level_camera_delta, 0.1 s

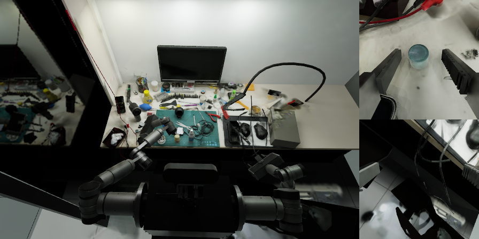R 432 1069 446, 1 82 57, 82 -34 47, 92. L -311 1171 721, -70 68 19, 27 1 96, 46. Camera 1200, -1 82 57, 100 1 0

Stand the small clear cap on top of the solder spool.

R500500500500500500500 L499502500500500500498
